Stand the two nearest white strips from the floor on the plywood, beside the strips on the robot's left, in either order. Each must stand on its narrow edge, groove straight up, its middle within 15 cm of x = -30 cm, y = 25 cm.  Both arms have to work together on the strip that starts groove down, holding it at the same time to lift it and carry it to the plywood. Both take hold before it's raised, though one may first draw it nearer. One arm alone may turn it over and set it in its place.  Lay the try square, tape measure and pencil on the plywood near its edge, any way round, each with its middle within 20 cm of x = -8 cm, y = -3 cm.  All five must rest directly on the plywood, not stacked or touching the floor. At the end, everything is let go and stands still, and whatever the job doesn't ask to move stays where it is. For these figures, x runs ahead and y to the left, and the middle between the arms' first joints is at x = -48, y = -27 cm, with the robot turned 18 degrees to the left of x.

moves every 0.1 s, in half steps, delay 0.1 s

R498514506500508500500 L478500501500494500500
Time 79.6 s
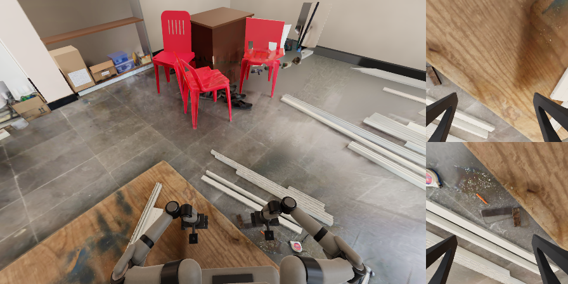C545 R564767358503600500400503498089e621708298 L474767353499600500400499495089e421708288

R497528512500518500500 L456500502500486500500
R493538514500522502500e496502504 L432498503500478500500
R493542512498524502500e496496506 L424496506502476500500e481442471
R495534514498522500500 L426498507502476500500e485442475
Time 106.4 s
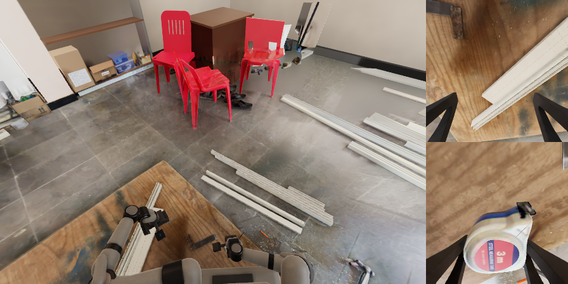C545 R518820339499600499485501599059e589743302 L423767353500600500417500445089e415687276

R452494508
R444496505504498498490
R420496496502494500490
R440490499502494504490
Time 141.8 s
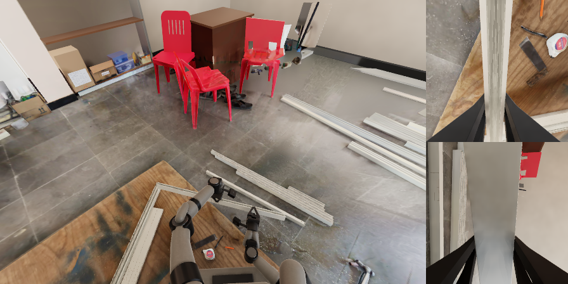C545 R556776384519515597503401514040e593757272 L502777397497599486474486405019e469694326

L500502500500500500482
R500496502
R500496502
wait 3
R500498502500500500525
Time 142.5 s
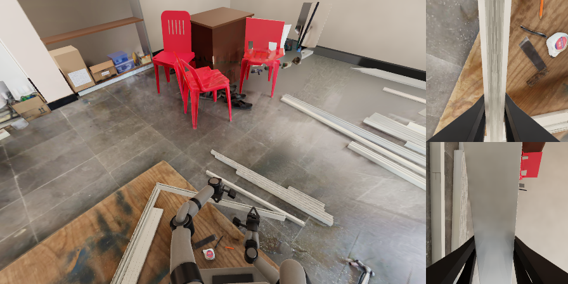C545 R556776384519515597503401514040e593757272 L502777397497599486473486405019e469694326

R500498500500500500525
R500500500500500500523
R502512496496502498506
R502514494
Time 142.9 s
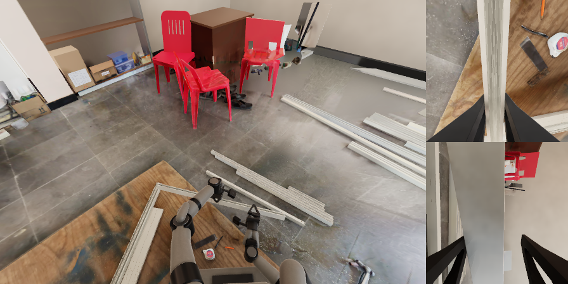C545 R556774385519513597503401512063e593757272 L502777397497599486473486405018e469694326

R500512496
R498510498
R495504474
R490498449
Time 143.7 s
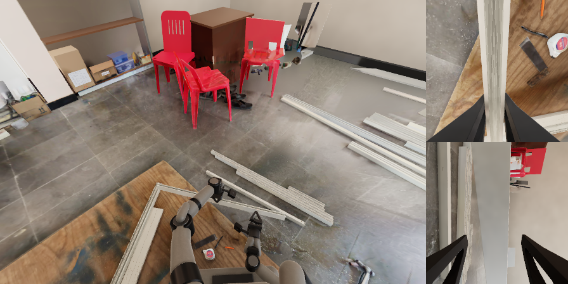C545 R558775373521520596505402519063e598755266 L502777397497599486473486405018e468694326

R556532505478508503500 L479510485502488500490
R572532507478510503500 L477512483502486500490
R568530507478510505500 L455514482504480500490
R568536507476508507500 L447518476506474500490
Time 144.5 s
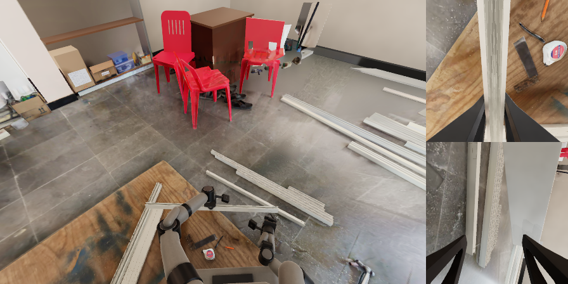C545 R583788376529550581518414547068e608749266 L491784387502599490499490401018e455694321

R564534505476508507500e525478513 L445524467504474502490
R566534507478508507500 L445524467504474502490
R567526513480508505500 L445524467504474500490
R565528513478508507500 L443524467504474502490
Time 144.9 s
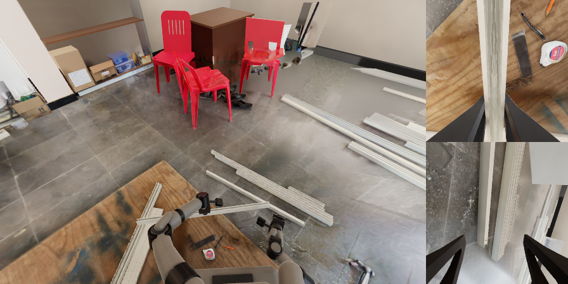C545 R596796377530565570526424560068e611745268 L481788381502600493517493402018e447695316

R567528513478508509500 L444524465504472502490
R569524513480508509500 L447520468504474502490
R567524513480508509505 L447518472504474500490
R566528511480508509505 L445518473504472500490
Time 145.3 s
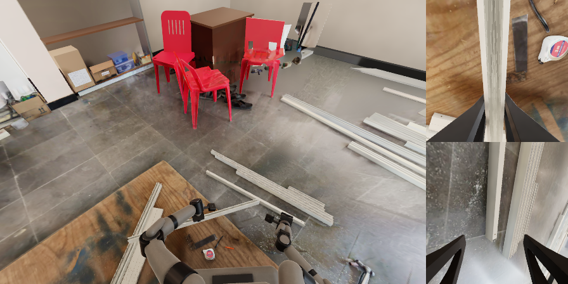C545 R608803378528578556536437569070e613743271 L472794372501600494533494406018e440697311

R567524513482508509500 L445512479506472500490
R567524515482508509500 L445508483506472500490
R567526517482508509500 L445508485506470500490
R563524519481508511500 L445510483506470500490
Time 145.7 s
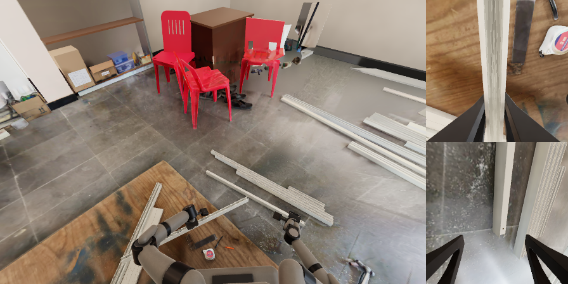C545 R621810380525587542543451576072e614741277 L462799365501600496550496413018e434699305

R555528525486508509500 L441510481506470500490
R551534532492506508500 L439512477506470500490
R541536532494504508500 L441510481506472502490
R523538527494502506500 L437510481504472502490
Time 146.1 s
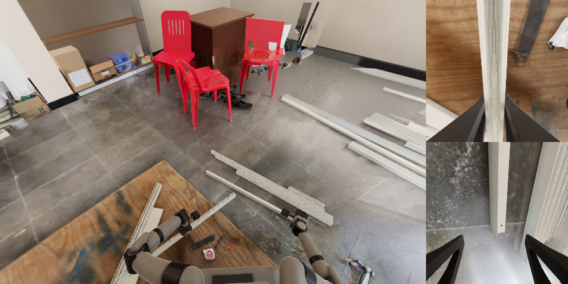C545 R632817383523591534549459577072e612740285 L453803359501600497563497423018e430701300

R515532529 L435510479504470502490
R507524530 L439506485506472502490
R503510520 L437508483504474502490
R497498514 L437510481504472500490
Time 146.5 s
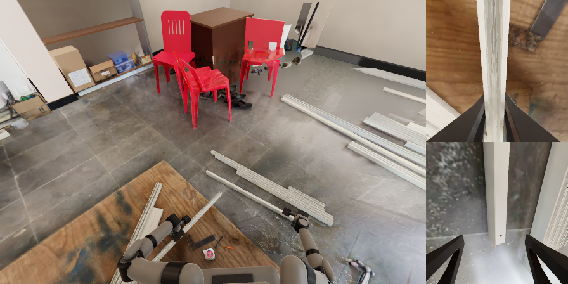C545 R636824387521593531551463578072e607741293 L441807351500600497578498437018e425703294

R498494510 L437508487506472500490
R500496506 L427508485506472502490
R500498504 L425510480504470502490
R500498504 L429508485504472504490
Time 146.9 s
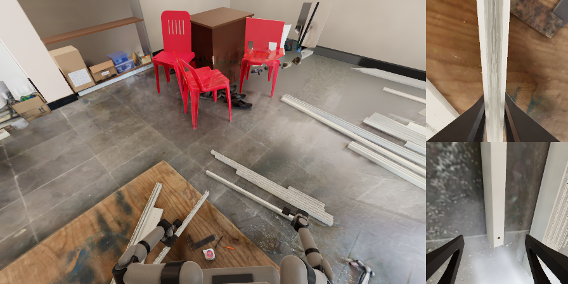C545 R636824388521593531551462577072e606741293 L430811345502600497588497452018e423703290

L429508485506472504490
L429510485506472502490
L429508485504472502490
L433514487504476504490
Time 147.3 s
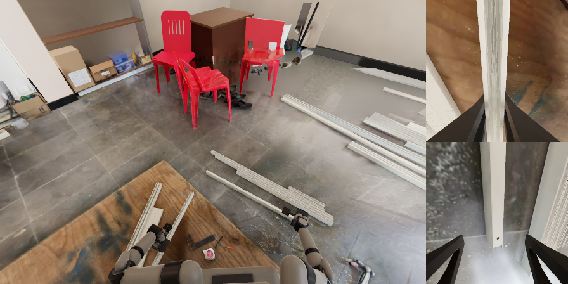C545 R636824388521592532550462578072e606741293 L419815339501600497595498468018e421704286

L446520493506480502490
L456522498506482502490
L462516500504486502490
L474504509506492502490
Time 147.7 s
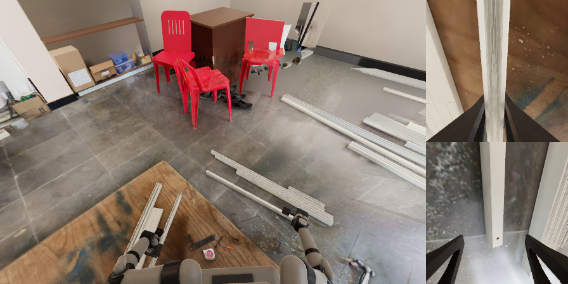C545 R636824388521592532550462578072e606741293 L410821333500600496598499480018e420706285

L483502517506494500490e498514494
L489506524506496500490
L489510516
L494510510
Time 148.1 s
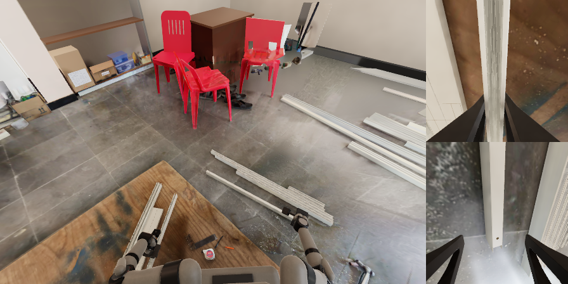C545 R636824388521592532550462578072e606741293 L409823334500600498598500481018e421709284

L489508512
L485504515506496502490
L485502519506496500490
L487502519506496500490
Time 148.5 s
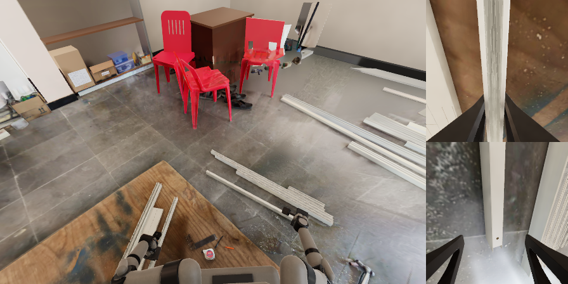C545 R636824388521592532550462578072e606741293 L408826333500600497598499482018e421711285

L487496519
L489492520
L489490520
L487490519
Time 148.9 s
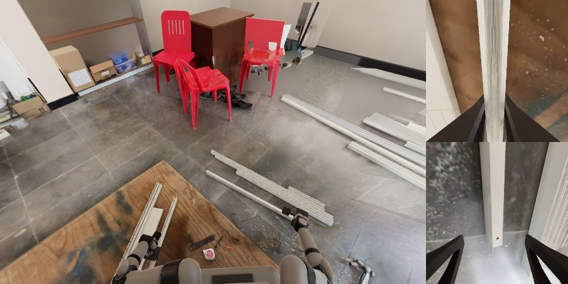C545 R636824388521592532550462578072e606741293 L408827333500600497598499483018e422712285

L489490520
L487490519
L491492514
L494496508
L496498504
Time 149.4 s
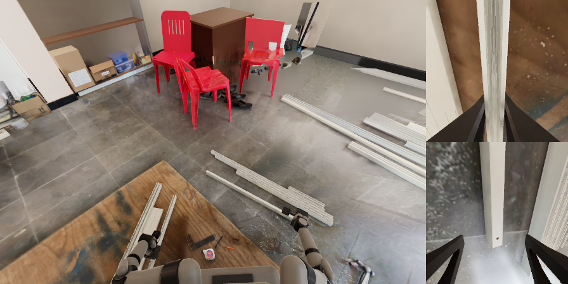C545 R636824388521592532550462578072e606741293 L408826335500600499599500483018e421712285

L498498504
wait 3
L500504500
L500508500
L500512498
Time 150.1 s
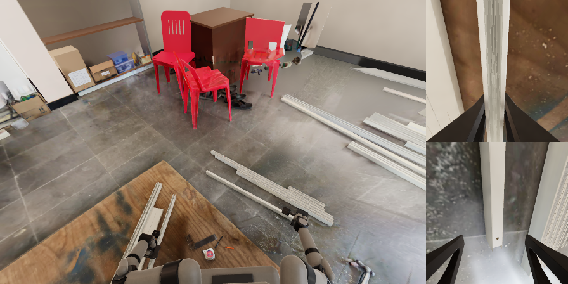C545 R636824388521592532550462578072e606741293 L406826335499600500599501483018e422712285

L504512498
L506514496
L506514498
L504514500
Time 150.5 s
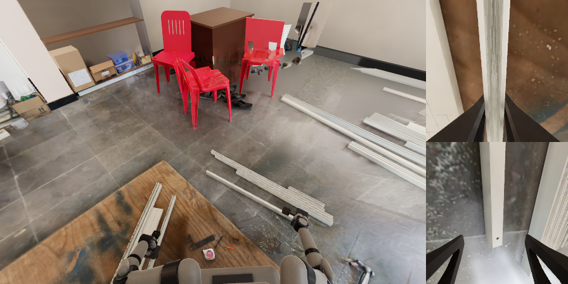C545 R636824388521592532550462578072e606741293 L407829335499600500599501483018e422714285

L506514498
L506512498
L504512498
L504514498
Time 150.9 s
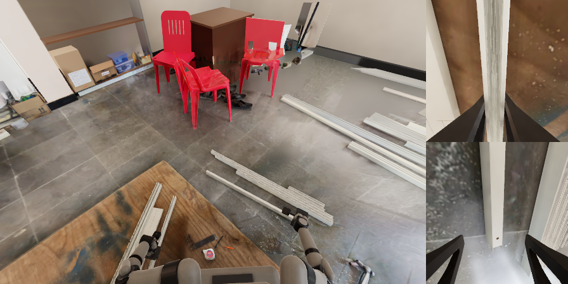C545 R636824388521592532550462578072e606741293 L407831335499600500599501483018e423716286

L504514498
L500500500
L500500500500500500490
hold
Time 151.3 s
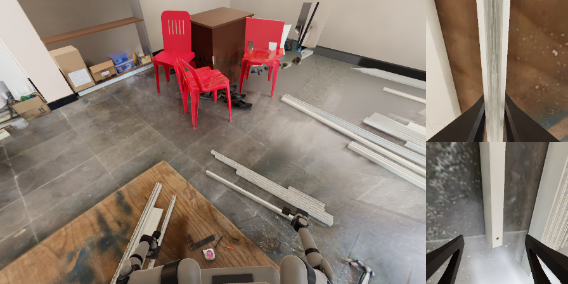C545 R636824388521592532550462578072e606741293 L406831336499600500599501484018e423716286

L504504496
L504502496500500500532
L502502496500500500532
L502502498500500500527
L504502496498500498507
L502502496
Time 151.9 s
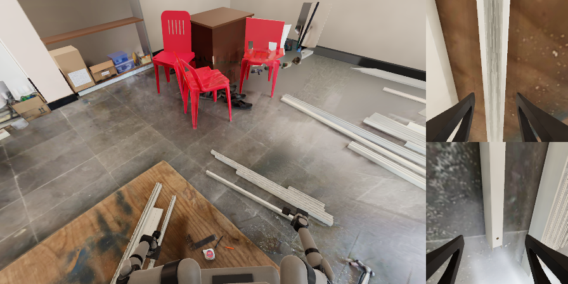C545 R636824388521592532550462578072e606741293 L406831336499600501599501484049e423716286

hold
hold
hold
hold
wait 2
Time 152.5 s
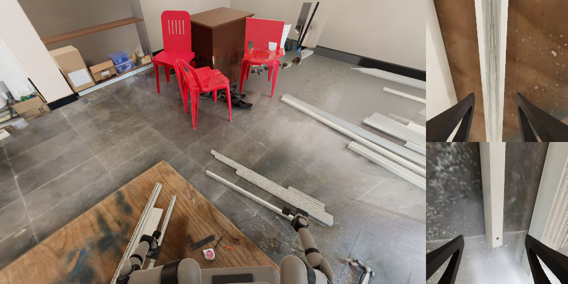C545 R635824388521592532550462578072e606741294 L407831336499600501599501484049e423716286

R507514512504500500486 L500482500
R513530525508500496486 L502464498
R507542516506502498492 L506440502
R498540510 L492426494
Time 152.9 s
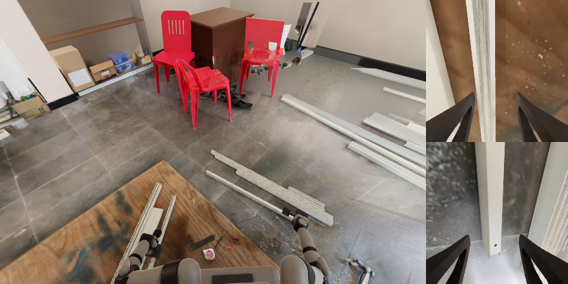C545 R637830390523591534549459577058e602741299 L409825338502600502599499484049e422712285

R496524508 L493448488
R498516504 L508454496498512504500
R498514504 L528450499498520504500
R500514498 L534454504498520502500
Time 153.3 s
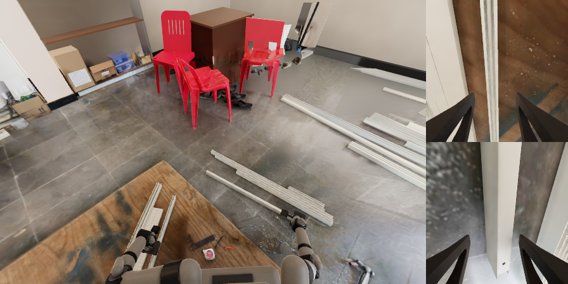C545 R637835390522591535549458577058e597741304 L412814339501600502597499477049e419704283

R500508498 L529466513500526506500
L541482514498536508500
R506494502502502500482 L565492515496540502500
R504496500502502500482 L569490521498542502500
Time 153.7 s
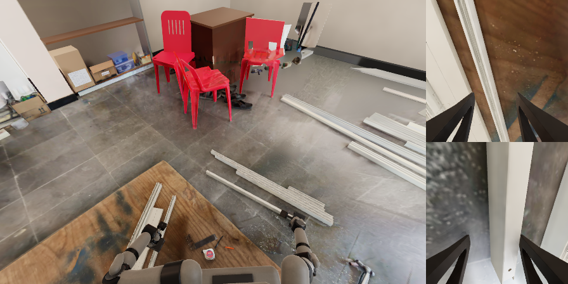C545 R636836390522591535549459577050e595741306 L417808343496600502590504458049e419700284

R502498496500502500475 L571488525500542502500
R507504486498502500485 L569488523500540502500
R503508486498500500480 L565490521500540502500
R499508488498500500488 L559492519498536502500
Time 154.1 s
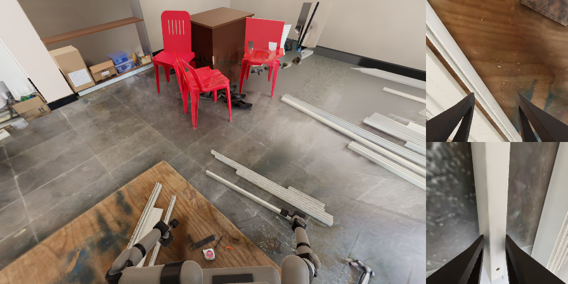C545 R636834392522590537549457576024e596741305 L429805350495600505575507434049e421699287

R499510488496500500488 L545494512498526502500
R499510486496500500477 L538496508500520502496
R499508488498500500477 L532498503498520500500
R497510488498500500478 L530500501498518500500
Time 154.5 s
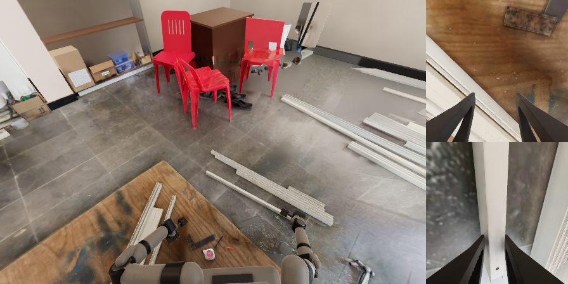C545 R636834392523590538549456575023e597741304 L436803353495600505564507423045e422699289

R498510490 L524498503500514500500
R498508490 L524500501500512500500
R498508490 L520502495498510500500
R496508492 L518504495498510500500
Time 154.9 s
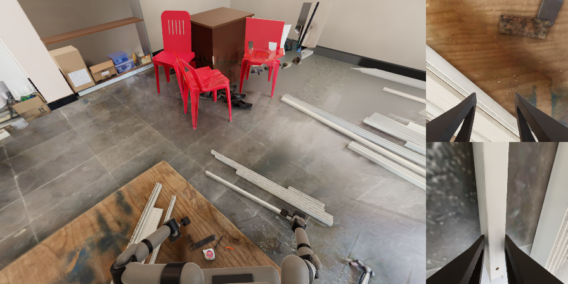C545 R636834392523590538549456575023e597741304 L439802355495600506559508419045e423699290

R498508492 L518502497498510500500
R498508492 L520502497498510500500
R498508492 L520502497498510500500
R500508492 L516504495498508500500
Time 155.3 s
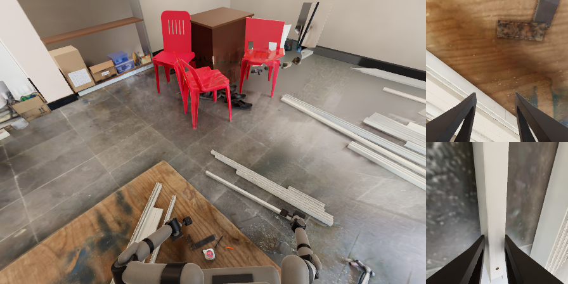C545 R636834392523590538549456575023e597741303 L441802356495600506555508417045e423699291

R500506492 L512506493
R500508492 L508506490
R500508492 L507506488
R500508492 L507506488
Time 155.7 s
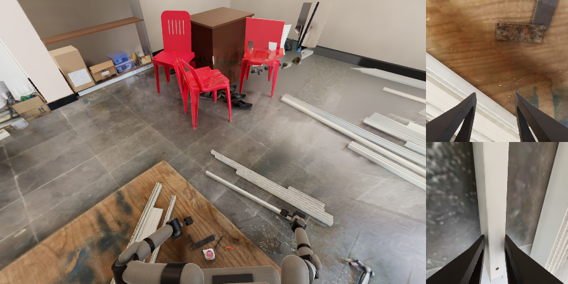C545 R636834392523590538549456575023e597741304 L442802356495600506553508416045e424699292

R498508492 L504504492
R498508492
R498508492
R498508492
R500508492
R498508492
R497500482496500500490 L522502505500508500500
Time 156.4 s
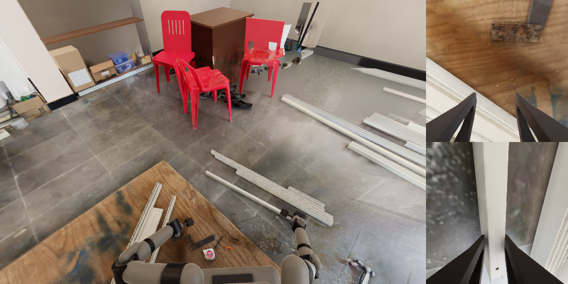C545 R636834392523590538549456575023e598742302 L443803355495600506553507415045e424699292

R493494470494502498490 L542504508500516502500
R490496455494502500490 L568506511502522502500
R492496452494502500490 L577506514502526502500
R496496458 L564506511500522502500
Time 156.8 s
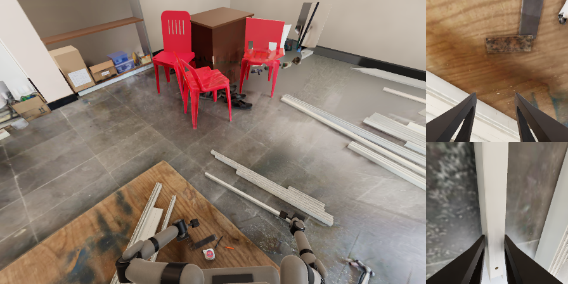C545 R633833385523591534550458576022e602744294 L453804357495600507539509408045e426701295

R492496458496502502490 L561504513500522502500
R486498453496504504490 L565504515502524504500
R488498455496504502490 L563506513502522502500
R488496455496504502490 L563508513502522502500
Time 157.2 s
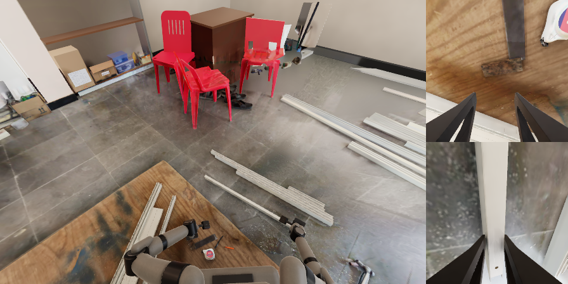C545 R631833376523592531552461576021e607745284 L468805359495599509523510403045e431703301

R486496449494504504490 L563508515502524504500
R488498451494504504490 L563506513502524504500
R490498453496504504490 L569504515502524502500
R488498449496504504490 L567506517502524502500
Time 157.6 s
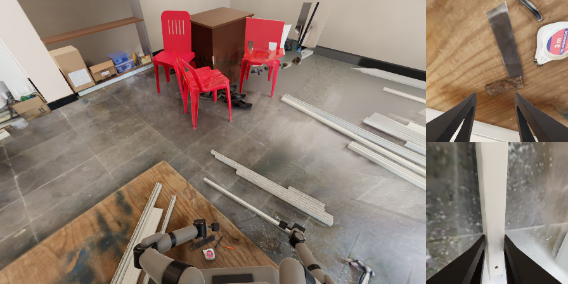C545 R628833367522594528555465576021e610745276 L479806361494599511506511401045e437705306

R488498451496504504490 L563506515502524502500
R488496453496504504490 L567506513502524502500
R486496451496506504490 L569506515502526502500e535520524
R486498453496504504490 L565506513502524502500e533520520
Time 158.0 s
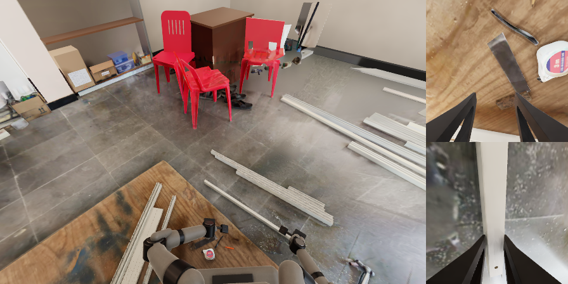C545 R625833356521595524558468575021e613744269 L492807364494599514487513402045e444708312

R486498455496504504490 L568508511502522500500
R484496451496504504490 L568514509502524502500
R484496455496504504490 L566512507502524502500
R486496455496504504490 L570508509502524500500
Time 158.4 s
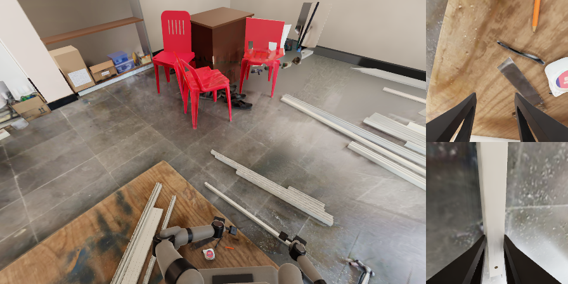C545 R622833347519596521561472574020e614744262 L506810365496599516471514405045e452710316

R486494455496504504490 L569506515502524500500
R486496457 L563506515502522502500
R484496457498502504490 L568506511504524502500
R484494455498504504490 L572506511504526500500
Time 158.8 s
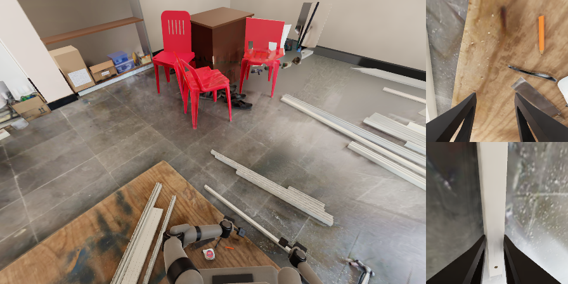C545 R620833337517597518563475574020e614743255 L518811368497598518455515412045e460712319

R486494457496504502490 L566506511502524500500
R484494459496504504490 L565508513502522500500
R484494459498504504490 L567516513502522502500
R486494459498504504490 L567516513502520500500
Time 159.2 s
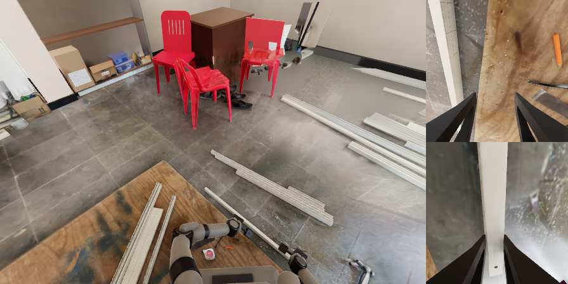C545 R617833327516598514566479572020e614742248 L531812372500598521441517421045e469714322

R484494465 L566522511500516500500
R487494469498502502490 L553526517500512500500
R489494475498502502490 L543524518500508498500
R491494484 L539516516
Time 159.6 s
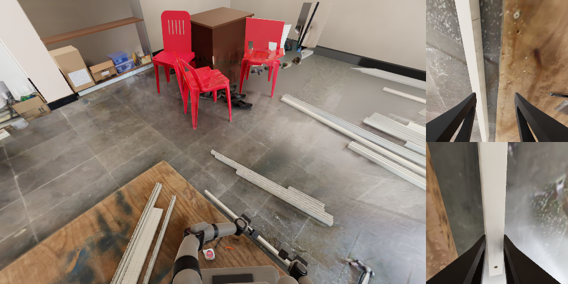C545 R614833320515598512568481571020e613741242 L540818374500598521431515429045e479717322

R494492492500502502490 L531502515500500496500
R494492496 L527500519
R496492498 L523502519
R496494500e506492500 L517506519500496496500
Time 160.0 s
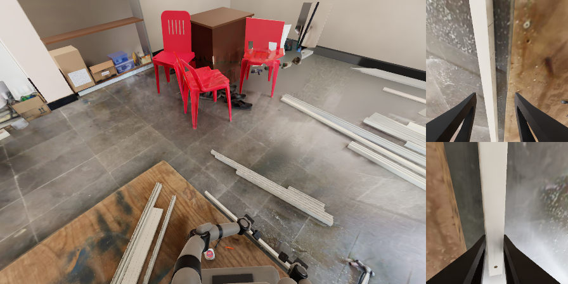C545 R613833316514598511568483571020e613741240 L544820376500598521430515431045e485719322

R498494502e508492502 L519504515500496494500
R498492504502500502490 L519502515500496494500
R496492500 L517502515500496494500
R496492502 L517502515500496494500
